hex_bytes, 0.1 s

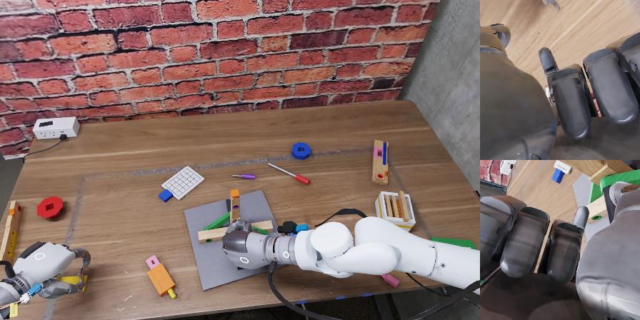R 0 744 400, -16 44 88, 98 -1 18, 30, tips -58 -146 230, -54 -182 230, -26 -147 132, -5 -150 127, 11 -158 120. L -383 795 312, -1 99 17, -2 -17 99, 35, tips -75 146 217, -73 190 217, -34 149 119, -14 153 120, 4 157 115. Camera 873, 0 76 65, 100 0 0

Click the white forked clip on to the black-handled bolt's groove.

800800800800800800A7D8008008008008008008008008008008008008008008008A97BF82383D84181A9AA800800800800800800800800800800800800800800800
